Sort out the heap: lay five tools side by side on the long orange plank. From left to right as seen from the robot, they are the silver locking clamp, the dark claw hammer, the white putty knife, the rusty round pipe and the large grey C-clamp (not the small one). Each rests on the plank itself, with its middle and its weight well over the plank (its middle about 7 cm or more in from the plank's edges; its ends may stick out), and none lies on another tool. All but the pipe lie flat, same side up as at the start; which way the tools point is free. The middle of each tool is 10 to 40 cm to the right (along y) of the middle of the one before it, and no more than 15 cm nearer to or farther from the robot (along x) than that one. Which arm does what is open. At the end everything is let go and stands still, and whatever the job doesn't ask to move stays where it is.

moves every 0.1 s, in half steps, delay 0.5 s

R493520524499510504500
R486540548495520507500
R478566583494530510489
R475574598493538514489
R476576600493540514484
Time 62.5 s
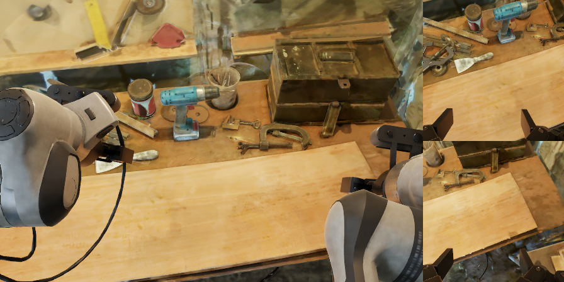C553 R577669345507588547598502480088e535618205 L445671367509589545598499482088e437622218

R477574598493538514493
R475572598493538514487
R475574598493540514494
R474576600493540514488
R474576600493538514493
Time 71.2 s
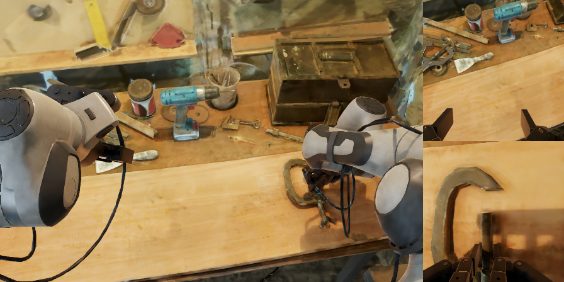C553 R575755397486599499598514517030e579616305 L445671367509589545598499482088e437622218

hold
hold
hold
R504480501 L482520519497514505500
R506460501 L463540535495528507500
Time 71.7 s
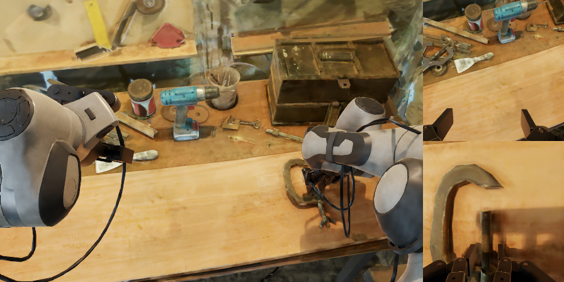C553 R574756396486599497598514517033e578615305 L445671367509589545598499482088e436620221

R510424500 L440562561492540510492
R512406497500500500500 L432568571491548512492
R527396494499500496514 L427572574489550515489
R539396489501500494514 L425572575491550514495
R558406485501500496522 L426572572491552514492
R571416478501498496513 L426572572491552512500
R586432472499498496523 L425572577489552513491
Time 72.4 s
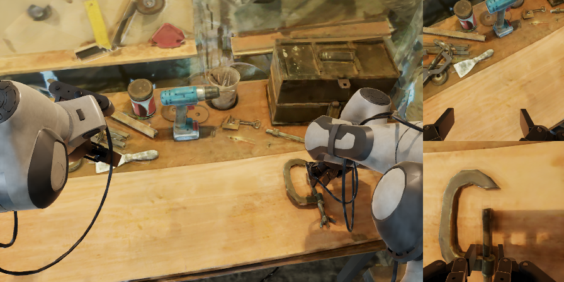C553 R578740397489599498598512516034e573610299 L432684379514593535587506451079e431610237

R590440473501500496516 L427572576491550512495
R590442473501500496523 L425574577491550514491
R588442472501500494518 L427574574491552514495
R570452476499498496516 L428574580491552514490
R557462481499498496507 L431574584489552513495
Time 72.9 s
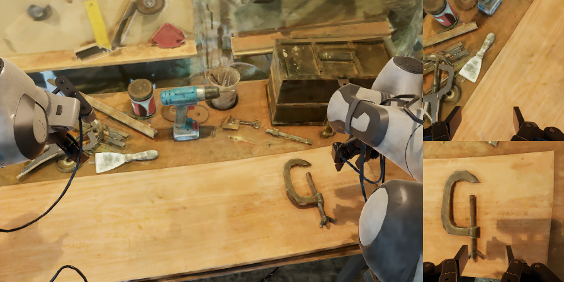C553 R597717392495600499598505517061e567603289 L413704397514597519553509416067e429599275

R529484491500500498506 L431572585489552513493
R508494498 L436566587491550512500
R494502499 L449548575495534507500
L463540562497520503500
L483522533498510500500
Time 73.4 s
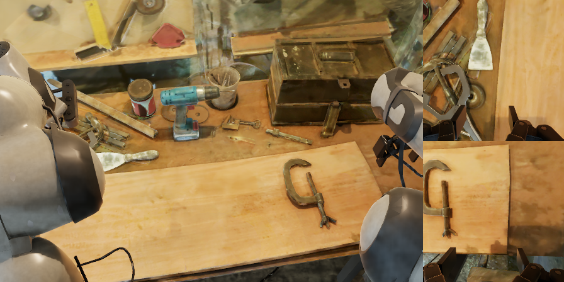C553 R616705386500600500599500516088e565601285 L394724416505600505506505400055e442605315

L497504513
L504494499
L502496498
hold
hold
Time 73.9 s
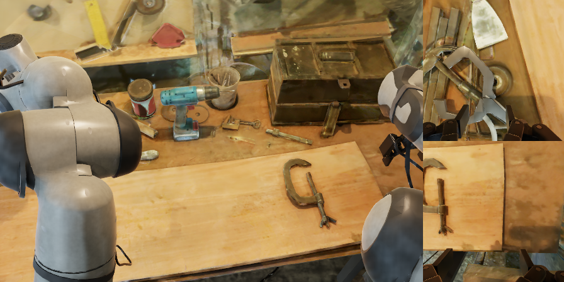C553 R616705386500600500599500516088e566601285 L383736430500600500483500401052e446619337

hold
hold
hold
L496524501
L494548501
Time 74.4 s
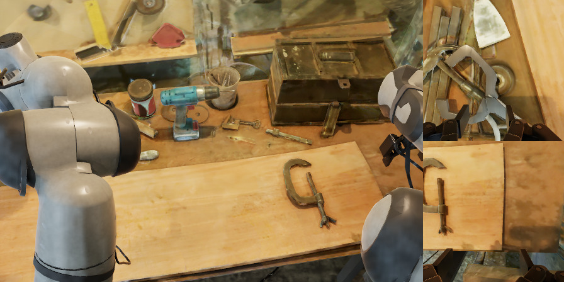C553 R616705386500600500599500516088e566601285 L384735430500600500483500401052e445621339

L491572504
L491576506
L495558507
L497546507
L501528506
L499520504
L499514504
L501514504
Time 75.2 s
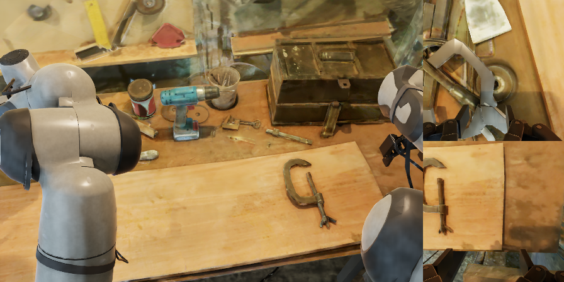C553 R616705386500600500599500516088e566601285 L382751430500600500483500401052e444626343

L501510504500500500479
L501504504500500500479
L499500504500500500460
L500502502500500500462
L500502502500500500472
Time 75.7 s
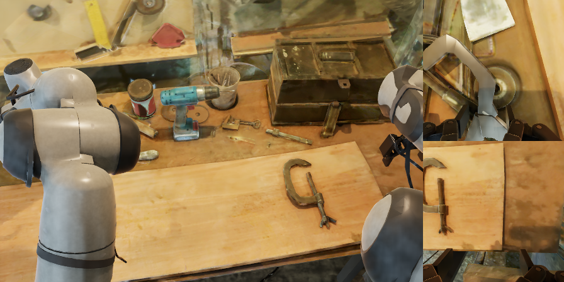C553 R616705386500600500599500516088e566601285 L382755430500600500483500401052e443629345

L500502502500500500477
L500502502500500500477
L500502502500500500477
L500494500
L500486498
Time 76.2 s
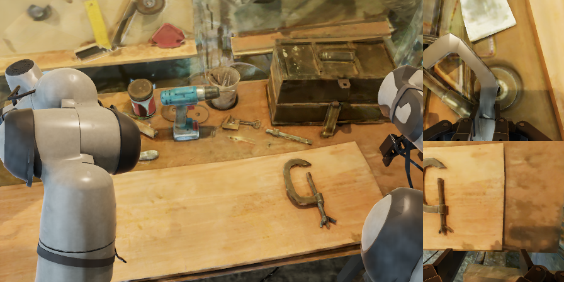C553 R616705386500600500599500516088e566601285 L382756430500600500482500402023e443629345

L501466496
L501444496
L501422494
L500416492
L501448494
L501478496
L500502498
hold
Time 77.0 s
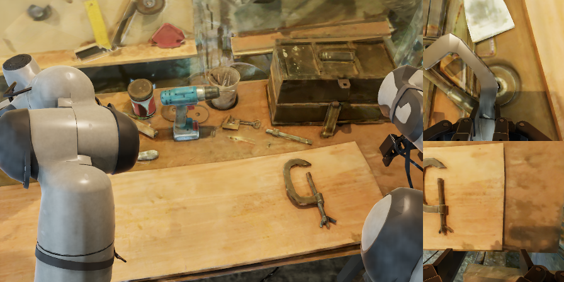C553 R616705386500600500599500516088e566601285 L382745430500600500482500402023e443626343

L499488504
L500488502
L500492500
hold
hold
